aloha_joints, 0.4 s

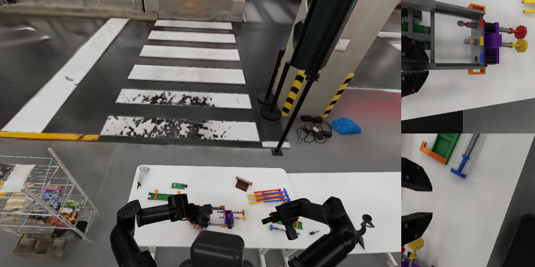R joints -118 -59 162 -97 70 -25 -3, 381 -389 108, 17 20 -97, -30 94 15, 33. L joints -66 36 -97 -100 38 38 -26, 380 -9 87, -2 -51 -86, -100 4 0, 12. Camera -95 78 1398, 69 -4 -72, -2 -100 3
[-1.154, 0.626, -1.692, -1.743, 0.666, 0.655, -0.457, 0.12, -2.053, -1.027, 2.826, -1.685, 1.227, -0.430, -0.059, 0.32]

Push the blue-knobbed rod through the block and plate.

[-1.154, 0.626, -1.692, -1.743, 0.666, 0.655, -0.457, 0.00, -2.036, -1.034, 2.812, -1.637, 1.602, -0.452, -0.259, 0.33]
